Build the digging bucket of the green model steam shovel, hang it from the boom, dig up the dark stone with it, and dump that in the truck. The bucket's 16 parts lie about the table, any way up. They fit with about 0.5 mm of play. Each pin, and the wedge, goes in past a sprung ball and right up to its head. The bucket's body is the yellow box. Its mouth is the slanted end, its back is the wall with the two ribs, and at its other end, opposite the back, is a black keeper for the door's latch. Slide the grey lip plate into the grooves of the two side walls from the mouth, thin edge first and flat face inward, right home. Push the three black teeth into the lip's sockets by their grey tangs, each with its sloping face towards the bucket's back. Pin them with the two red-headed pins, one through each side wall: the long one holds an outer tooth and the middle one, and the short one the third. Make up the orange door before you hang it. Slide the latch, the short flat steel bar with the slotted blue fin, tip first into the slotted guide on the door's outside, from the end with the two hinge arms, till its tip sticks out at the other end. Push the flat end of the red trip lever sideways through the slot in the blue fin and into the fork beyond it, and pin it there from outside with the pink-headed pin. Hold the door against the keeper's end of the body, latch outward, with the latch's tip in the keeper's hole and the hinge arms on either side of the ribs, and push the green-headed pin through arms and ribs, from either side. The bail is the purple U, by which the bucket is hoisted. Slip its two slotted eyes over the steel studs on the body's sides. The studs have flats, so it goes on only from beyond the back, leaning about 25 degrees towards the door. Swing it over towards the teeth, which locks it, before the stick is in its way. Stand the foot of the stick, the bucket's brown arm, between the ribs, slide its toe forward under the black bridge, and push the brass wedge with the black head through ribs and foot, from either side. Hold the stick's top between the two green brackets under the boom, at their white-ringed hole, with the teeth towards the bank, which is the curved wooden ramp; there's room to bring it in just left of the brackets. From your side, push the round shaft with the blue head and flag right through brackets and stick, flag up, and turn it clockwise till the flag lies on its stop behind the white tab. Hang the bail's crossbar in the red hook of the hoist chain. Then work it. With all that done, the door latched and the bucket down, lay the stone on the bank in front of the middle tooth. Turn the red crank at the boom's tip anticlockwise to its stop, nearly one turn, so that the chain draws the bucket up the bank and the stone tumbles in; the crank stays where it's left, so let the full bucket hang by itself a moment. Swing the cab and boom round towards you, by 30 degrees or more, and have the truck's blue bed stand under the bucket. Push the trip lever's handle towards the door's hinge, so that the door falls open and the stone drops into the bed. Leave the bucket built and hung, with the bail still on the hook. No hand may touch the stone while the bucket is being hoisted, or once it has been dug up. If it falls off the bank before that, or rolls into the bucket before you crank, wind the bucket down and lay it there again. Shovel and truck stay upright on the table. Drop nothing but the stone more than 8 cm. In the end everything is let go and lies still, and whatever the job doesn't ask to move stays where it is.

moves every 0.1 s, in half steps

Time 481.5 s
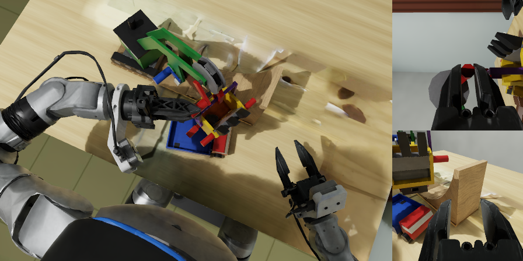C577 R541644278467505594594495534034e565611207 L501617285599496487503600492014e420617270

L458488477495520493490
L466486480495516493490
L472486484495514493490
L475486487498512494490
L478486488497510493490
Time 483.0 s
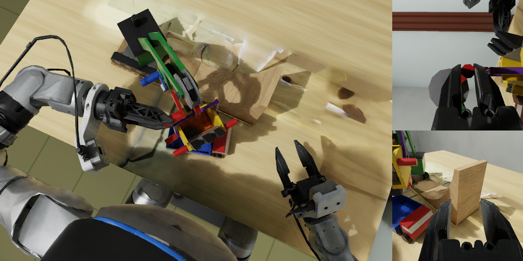C577 R541644278467505594594495534034e565611207 L492617281596496473502600492014e419614268

L498486494495502493490
L498486494495502493490
L498486494495502493490
L498486494495502493490
L498486494495502493490
L487494501498502496514
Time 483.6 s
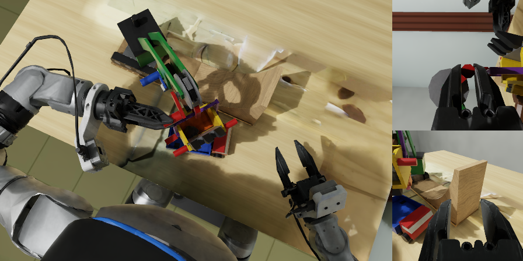C577 R541644278467505594594495534034e565611207 L492617281596496473502600492015e418614268

L474500506500500500511
L455504512500500500508
L443512519
L430516519489496500500
L424526515478492500500
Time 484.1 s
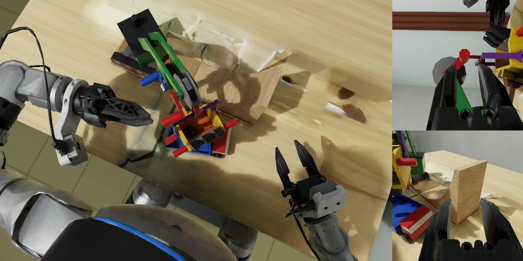C577 R541644278467505594594495534034e565611207 L481619283596495473502599489024e417614266

L428528510476492499500
L449532502469490498500
L465548493462490503500
L483550485454486500500
L494552481452486500500
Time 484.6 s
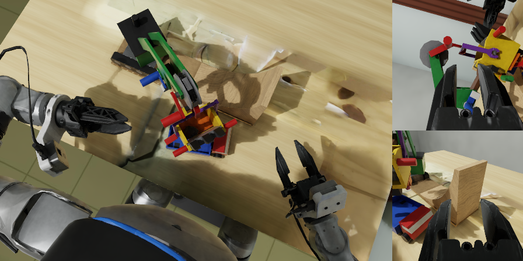C577 R541644278467505594594495534034e565611207 L472627283598489483504594465024e416615263

L502550480454484498500
L505546481453484496500
L504548479452484499500e497504488
L504550479452484499500e499504492
L503552477450484499500
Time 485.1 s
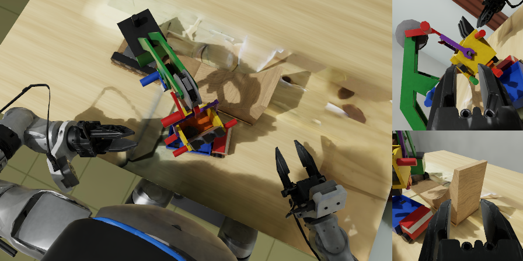C577 R541644278467505594594495534034e565611207 L474637278599484498511578438024e415617259

L503554477450484499500
L502554478450482499500
L502556478451484501500
L510556478449484502500
L518556480450486504500
